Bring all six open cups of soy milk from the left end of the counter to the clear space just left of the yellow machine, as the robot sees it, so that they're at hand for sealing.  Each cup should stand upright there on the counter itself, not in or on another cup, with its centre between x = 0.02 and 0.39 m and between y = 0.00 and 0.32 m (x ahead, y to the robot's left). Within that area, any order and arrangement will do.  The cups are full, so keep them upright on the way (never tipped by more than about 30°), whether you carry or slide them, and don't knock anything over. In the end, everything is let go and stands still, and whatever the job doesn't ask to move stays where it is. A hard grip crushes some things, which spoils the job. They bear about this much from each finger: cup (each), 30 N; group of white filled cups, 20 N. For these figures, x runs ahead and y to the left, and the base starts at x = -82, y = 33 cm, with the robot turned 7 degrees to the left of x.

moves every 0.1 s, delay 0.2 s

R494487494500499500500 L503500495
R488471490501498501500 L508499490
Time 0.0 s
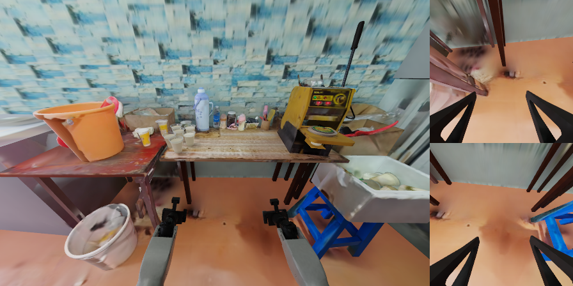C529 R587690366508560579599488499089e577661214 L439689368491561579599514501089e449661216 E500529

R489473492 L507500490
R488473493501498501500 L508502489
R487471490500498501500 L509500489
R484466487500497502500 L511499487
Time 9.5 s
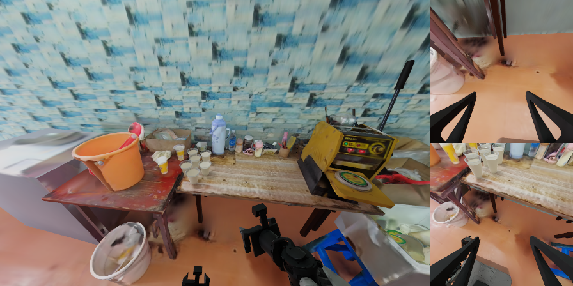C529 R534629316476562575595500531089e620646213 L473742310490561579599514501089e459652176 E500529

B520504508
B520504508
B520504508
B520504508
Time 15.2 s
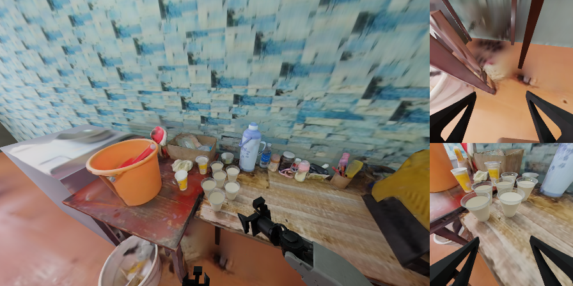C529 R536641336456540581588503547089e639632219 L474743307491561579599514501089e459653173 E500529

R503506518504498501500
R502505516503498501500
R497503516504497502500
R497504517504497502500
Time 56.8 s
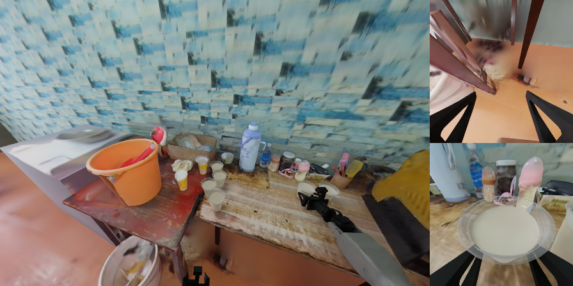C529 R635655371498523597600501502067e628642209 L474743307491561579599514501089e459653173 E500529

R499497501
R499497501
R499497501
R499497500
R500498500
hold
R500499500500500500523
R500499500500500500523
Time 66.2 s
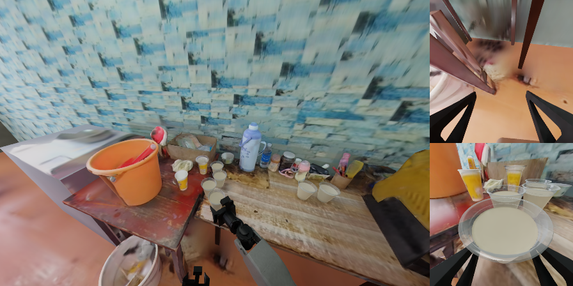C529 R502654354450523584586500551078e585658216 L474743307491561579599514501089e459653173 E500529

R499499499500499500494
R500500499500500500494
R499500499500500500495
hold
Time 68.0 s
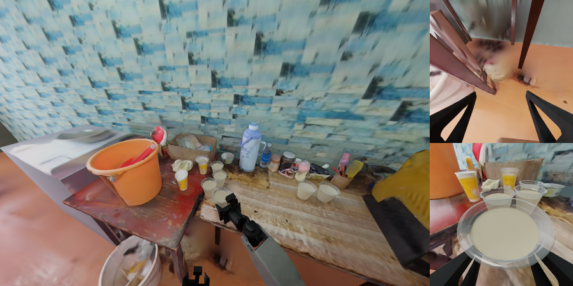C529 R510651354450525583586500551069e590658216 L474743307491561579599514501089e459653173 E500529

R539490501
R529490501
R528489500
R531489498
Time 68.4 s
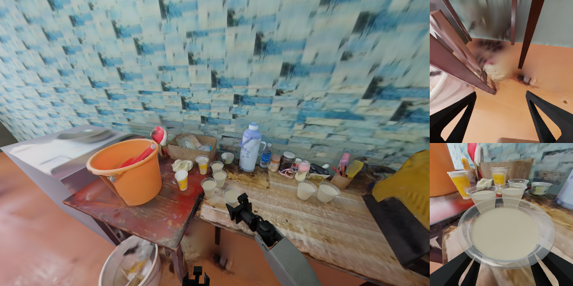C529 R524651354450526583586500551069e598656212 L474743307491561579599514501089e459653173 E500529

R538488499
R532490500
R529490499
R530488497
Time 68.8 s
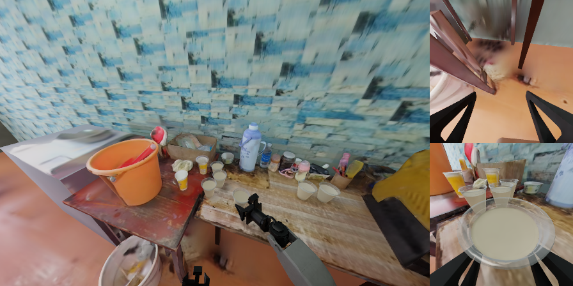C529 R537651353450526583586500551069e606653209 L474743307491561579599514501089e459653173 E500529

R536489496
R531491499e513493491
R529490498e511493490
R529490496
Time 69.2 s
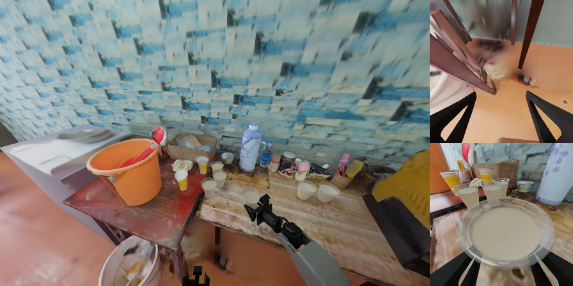C529 R549651352450525583586500551069e613650205 L474743307491561579599514501089e459653173 E500529

R535490495502501501500
R530491497
R528490497502503500500
R530489495502504501500
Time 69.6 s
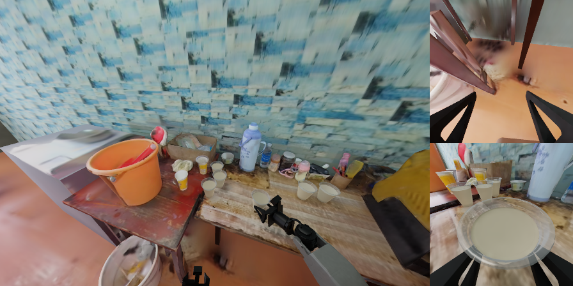C529 R561651350451526583586501550069e617647201 L474743307491561579599514501089e459653173 E500529

R536489494503506501500
R526491496502504501500
R525491496502505501500
R531489496502508501500
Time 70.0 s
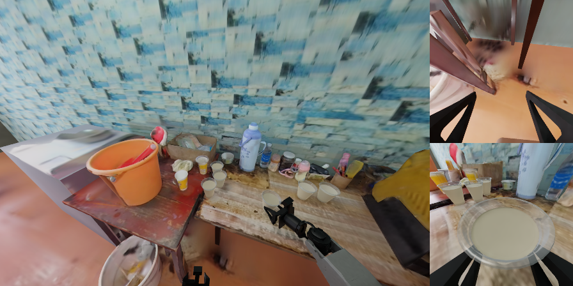C529 R573650348456525586589501545069e620645195 L474743307491561579599514501089e459653173 E500529

R539488495503510500500
R526491495502507500500
R521491496502506501500
R524489496503508501500
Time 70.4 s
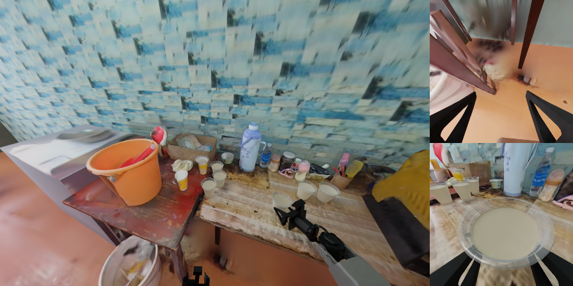C529 R586650346466526590594500535069e621643190 L474743307491561579599514501089e459653173 E500529

R531489496503510501500e488502487
R531490496502510501500e487503488
R528491495502510501500
R529490496502510500500
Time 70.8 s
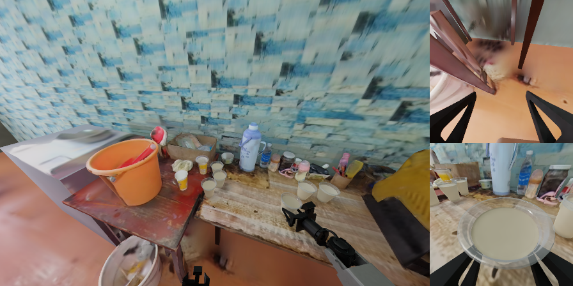C529 R597650345476525594597500525069e619643185 L474743307491561579599514501089e459653173 E500529

R531489496503510500500
R531489497503510500500
R533490497503511500500
R536490497502511501500
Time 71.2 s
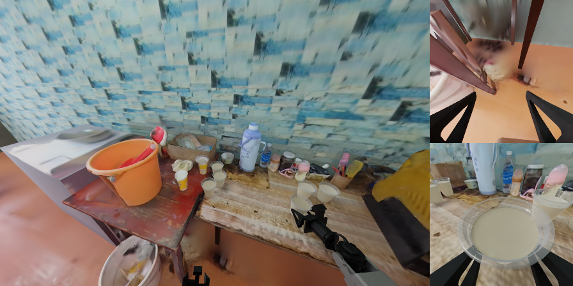C529 R609650343489526596599500511069e616644182 L474743307491561579599514501089e459653173 E500529

R539491497502511501500
R528491498502508500500
R527491500502507500500
R532491500502507500500
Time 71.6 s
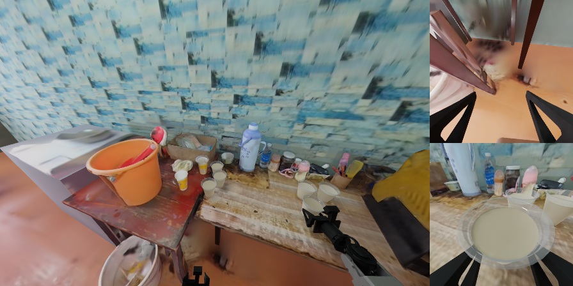C529 R623650341504525597600500496069e613645180 L474743307491561579599514501089e459653173 E500529

R541489500503509500500
R530489501503507499500e495503506
R524489503503505500500
R525489504502504500500
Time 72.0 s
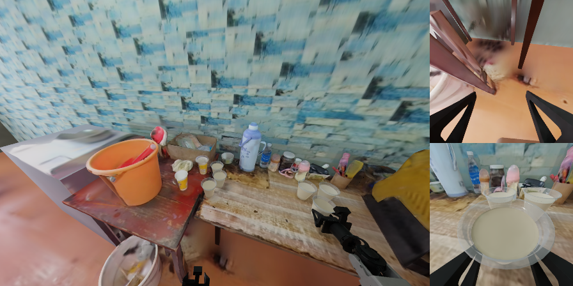C529 R635650340513526596599499486069e612646181 L474743307491561579599514501089e459653173 E500529

R531492504502504500500
R528492505503503499500
R520491505503501499500
R513493505
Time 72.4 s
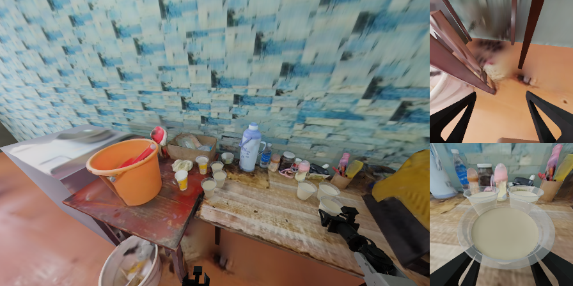C529 R645652340519526595598500481069e612647183 L474743307491561579599514501089e459653173 E500529

R512494504503501499500
R511494504503501499500
R509493503503500499500
R507493502
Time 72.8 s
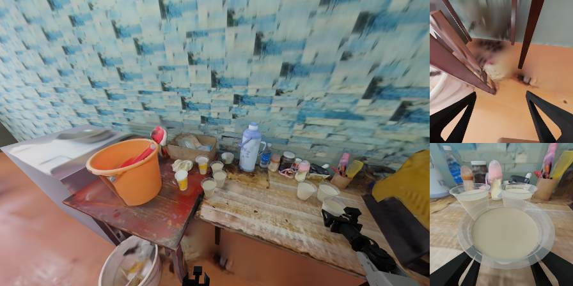C529 R650654341519526595598500480069e613646184 L474743307491561579599514501089e459653173 E500529

R506495501
R504498501
R503499501
R503499501
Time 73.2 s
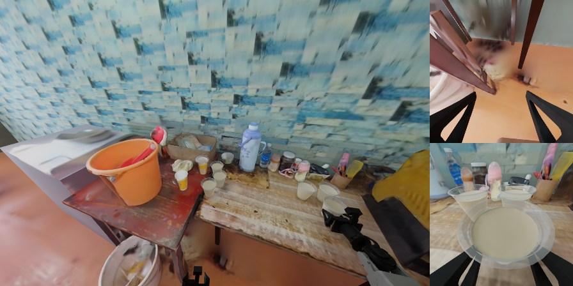C529 R650654342519524595598500481069e613646185 L474743307491561579599514501089e459653173 E500529

R503497501
R502497501
R502497501
R502497501
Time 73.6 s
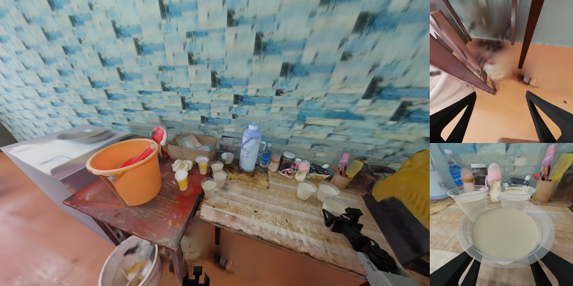C529 R651654342519523596598500481069e613646185 L474743307491561579599514501089e459653173 E500529

R502497500
R502497500
R501497500
R501497500
R501497500
R501498500
R500498500
R500498500
R500498500
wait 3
R500499500500500500522
R500498500500500500522
R499499500500500501514
hold
hold
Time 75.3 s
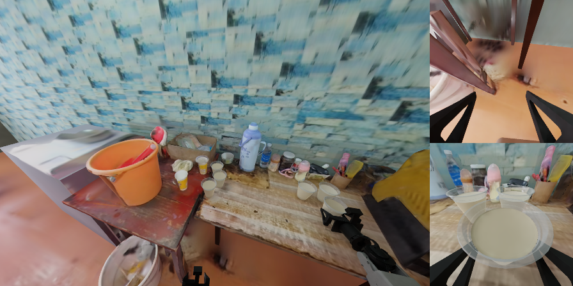C529 R651654342519522596598499480088e613646185 L474743307491561579599514501089e459653173 E500529

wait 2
R498499490
R496499480
R493500472
R490502469
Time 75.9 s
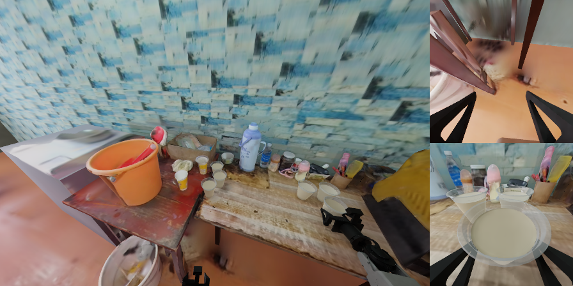C529 R651653341520522596598500480088e613646183 L474743307491561579599514501089e459653173 E500529

R482500475
R476498482
R472496489
R469495494
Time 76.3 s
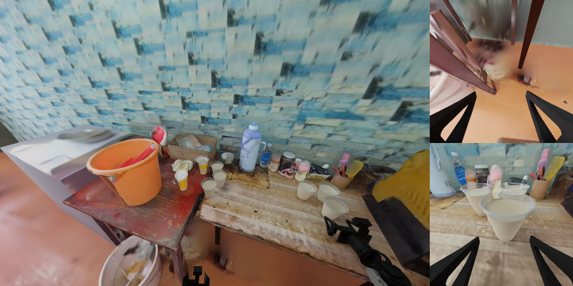C529 R647653331520523595598500480088e609645174 L474743307491561579599514501089e459653173 E500529

R470495496500499500500
R471494498
R471495499499498500500
R470496500
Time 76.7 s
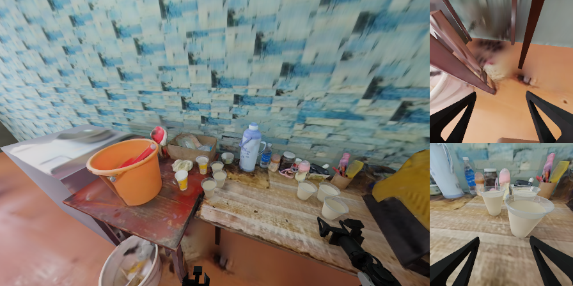C529 R635651329519521596598500481088e604645170 L474743307491561579599514501089e459653173 E500529

R470496501500498500500e488503499
R470497501500497500500
R467498503500497501500
R465497504500496500500
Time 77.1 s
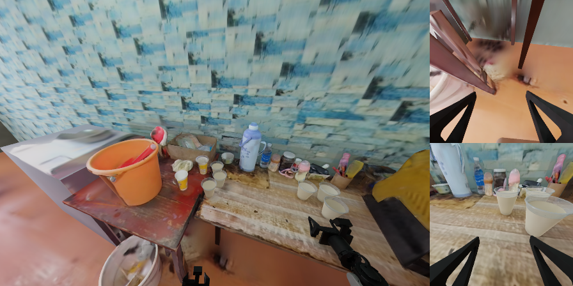C529 R623650329516522596599500484088e601646169 L474743307491561579599514501089e459653173 E500529

R463497505500496500500
R475497504
R476498505500497500500
R471498506500496500500
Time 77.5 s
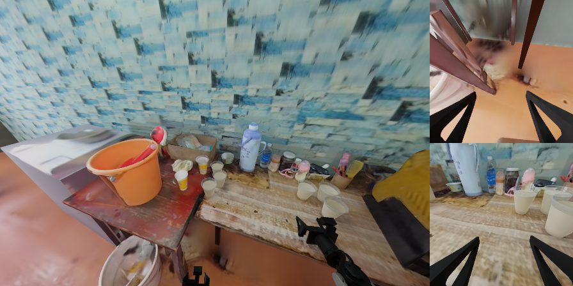C529 R609650331510523597599500489088e598647170 L474743307491561579599514501089e459653173 E500529

R463498506500495500500
R474497505500497500500
R477496505501497500500
R472497506500496500500
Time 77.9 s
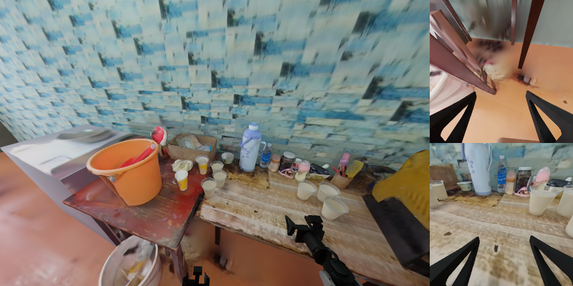C529 R596650333505523597600500495088e597649172 L474743307491561579599514501089e459653173 E500529

R463498508500494500500
R475497506500496500500
R477497506501496500500e492504508
R471498507500495499500e491504509
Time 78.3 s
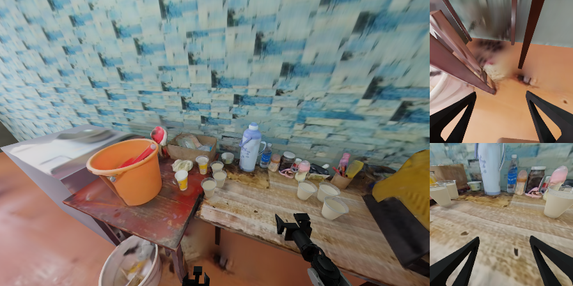C529 R585650335499523597600500501088e595650175 L474743307491561579599514501089e459653173 E500529

R461499508500494500500
R473497507500496501500
R477497507500496500500
R472499508500495500500
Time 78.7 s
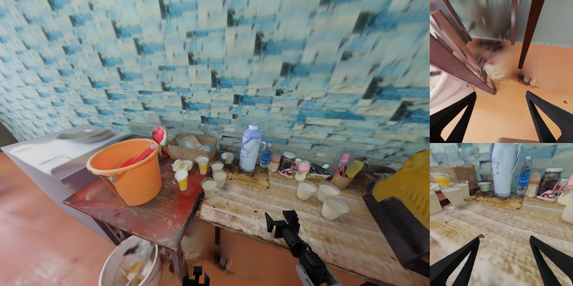C529 R572649338492522597600500508088e593652178 L474743307491561579599514501089e459653173 E500529

R463500509500493500500
R475498507500496500500
R477498508500496500500
R470499508500495500500
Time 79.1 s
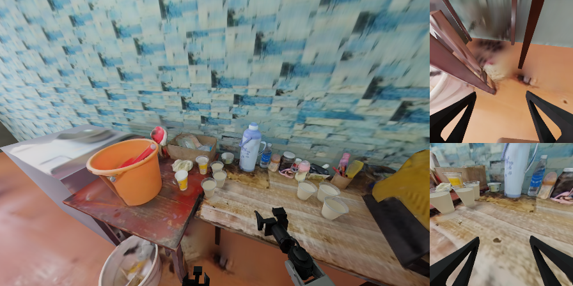C529 R561649341485522596599500515088e591654183 L474743307491561579599514501089e459653173 E500529

R463500510500494500500
R475497508500496500500
R476497508500496500500
R471498509500496500500
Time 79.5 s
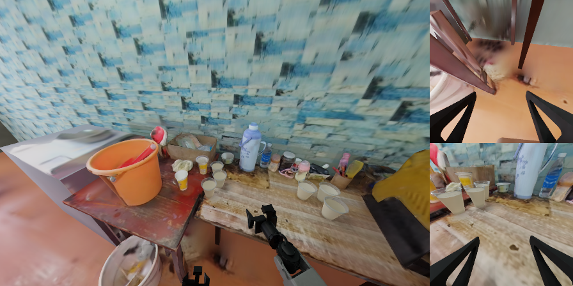C529 R549649343479522595598500522088e589655188 L474743307491561579599514501089e459653173 E500529

R462500510500494500500
R473497508500496500500
R477497508500497500500
R472498510500497500500
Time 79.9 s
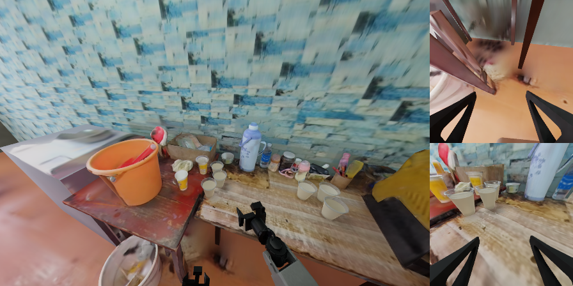C529 R537649347473522594596500528088e586657194 L474743307491561579599514501089e459653173 E500529

R463500510500496500500
R473497508500497500500
R476496509500498500500
R472498510500497500500
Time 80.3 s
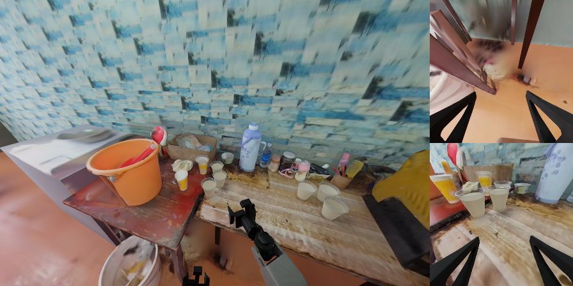C529 R526650350468522592594500533088e582659200 L474743307491561579599514501089e459653173 E500529

R464500511500496500500
R473497509
R478497509
R477498509500499500500
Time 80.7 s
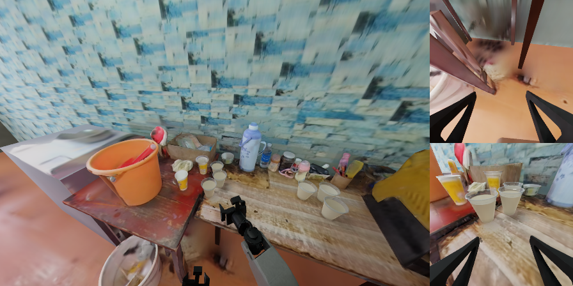C529 R515650353464522591593500537088e577659206 L474743307491561579599514501089e459653173 E500529

R483500505
R483497505
R484499506
R484498506
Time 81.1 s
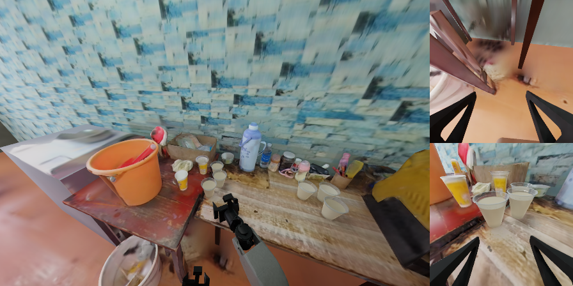C529 R507650356463522590593501538088e572660210 L474743307491561579599514501089e459653173 E500529

R486498503
R490498503500499500500
R492500504
R492500504
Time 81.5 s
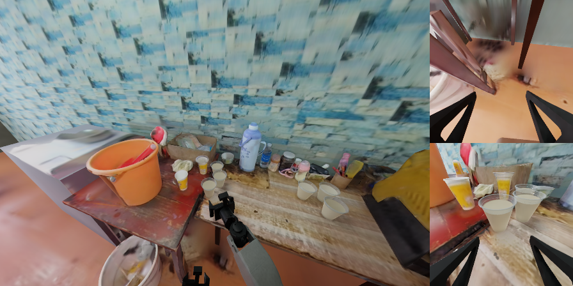C529 R502649357463522590592501538088e569660213 L474743307491561579599514501089e459653173 E500529

R491498502
R491498502
R492498502
R493499503
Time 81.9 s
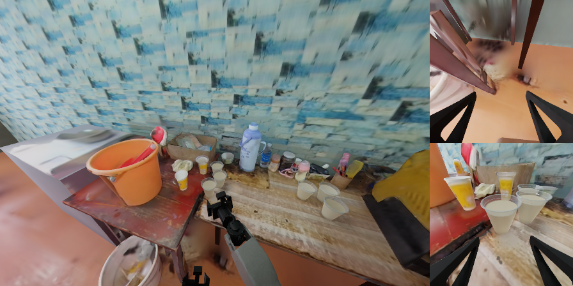C529 R499649359462522590592500539088e567660215 L474743307491561579599514501089e459653173 E500529

R495499502
R498499501
hold
hold
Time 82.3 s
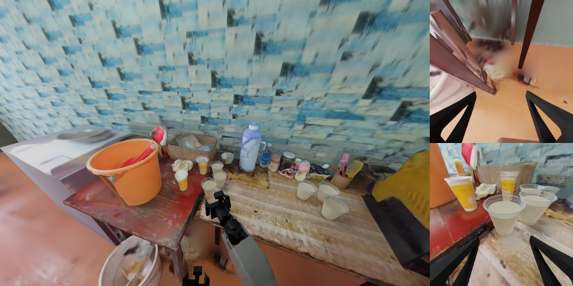C529 R497650360462522590592501539088e566660216 L474743307491561579599514501089e459653173 E500529

R497501507
R493503515
R492505520
R491505521
R495503513
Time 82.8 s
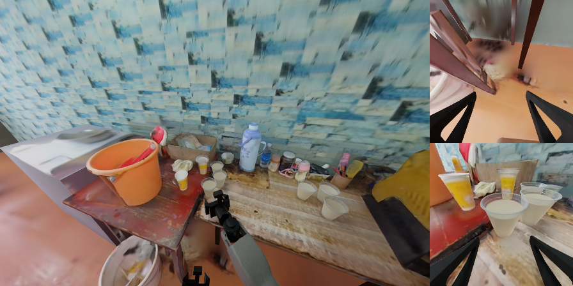C529 R496652363463523590592500538088e564660218 L474743307491561579599514501089e459653173 E500529

R495503511e502497514
R495503512e503497515
R494501512
R500501510
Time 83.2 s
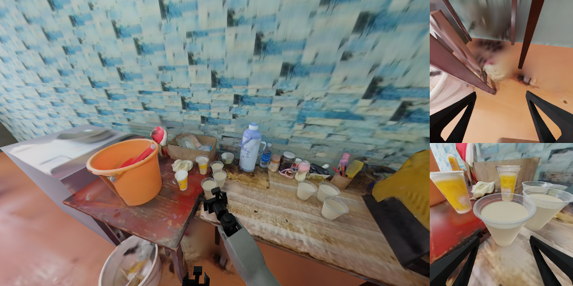C529 R493654368463523590592501538088e562659224 L474743307491561579599514501089e459653173 E500529

R499500508500500500495
R499499507500500500495
R498499508500500500494
R497497508501500501495e504497511
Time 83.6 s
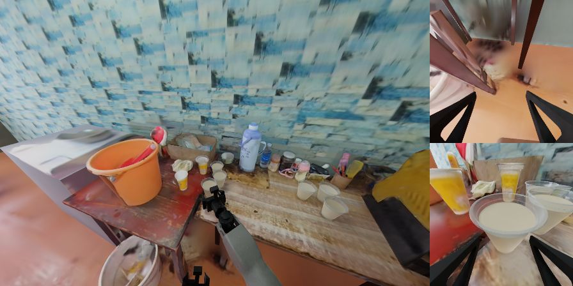C529 R492655372462523590592499539086e563658228 L474743307491561579599514501089e459653173 E500529

R497498508e505497512
R497497507
R501499504500500499494
R502500502499500500495
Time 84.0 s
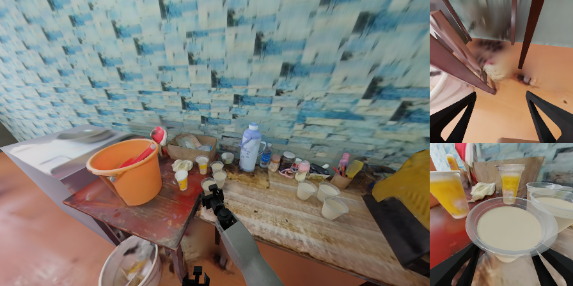C529 R490654375462522590592500539080e562658231 L474743307491561579599514501089e459653173 E500529

R502500500499500500494
R501499500500500500494
R501500500500500500494
R501500500500500500495
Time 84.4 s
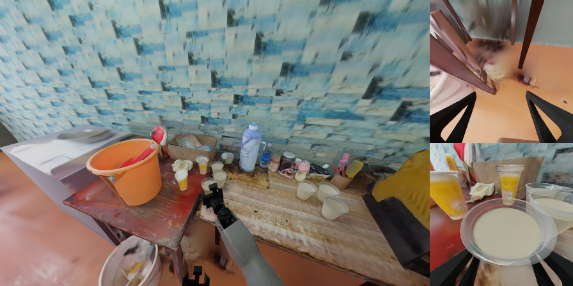C529 R490654376463522590592500538072e563658232 L474743307491561579599514501089e459653173 E500529

hold
hold
hold
R501499500500500500507
